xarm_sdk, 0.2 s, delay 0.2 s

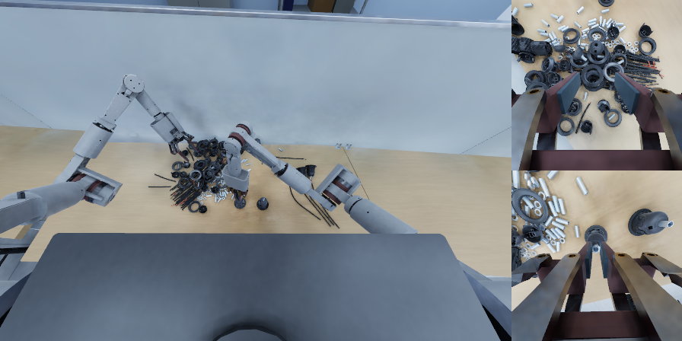R 363 64 87, -7 3 -100, -35 -94 0, 12. L 543 284 135, -23 -35 -91, -84 54 1, 51. Base. Head 0 60. Camera 117 -2 744, 49 -1 -87, 0 -100 1
right.set_servo_cartesian([363.2, 64.2, 86.7, -179.9, 4.1, -20.4])
right.set_gripper_position(126)
left.set_servo_cartesian([543.4, 284.3, 135.5, 179.5, -24.8, -122.7])
left.set_gripper_position(553)
base.move(0.0, 0.0, 0.0)
head.move(0.0, 60.0)

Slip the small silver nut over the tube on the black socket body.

right.set_servo_cartesian([363.1, 64.3, 80.9, -179.7, -2.1, -20.0])
right.set_gripper_position(93)
left.set_servo_cartesian([543.4, 284.2, 135.5, 179.4, -24.8, -122.6])
left.set_gripper_position(562)
head.move(0.0, 59.9)
